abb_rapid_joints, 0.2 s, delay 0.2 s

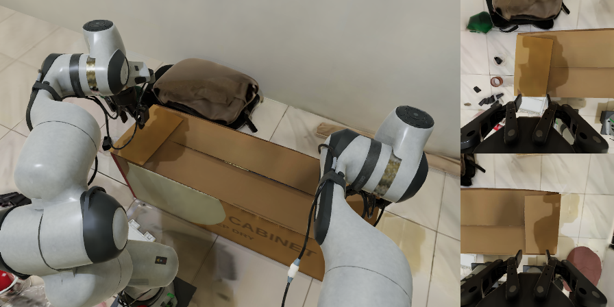R joints 0 -29 -2 -132 0 102 -4, 396 -242 482, -1 0 -100, 4 -100 0, 59. L joints 20 -23 11 -127 5 103 27, 363 464 484, 0 1 -100, 3 -100 -1, 61. Camera -109 -115 1282, 52 25 -82, 44 -90 0
T_ROB_R: MoveAbsJ [-0.2,-29.1,-1.5,-131.8,-0.4,101.8,-3.8], vmax, fine, tool0;
T_ROB_R: g_MoveTo 59.3;
T_ROB_L: MoveAbsJ [20.2,-23.4,10.7,-126.7,5.1,103.3,26.8], vmax, fine, tool0;
T_ROB_L: g_MoveTo 60.7;

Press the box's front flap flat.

Stop;
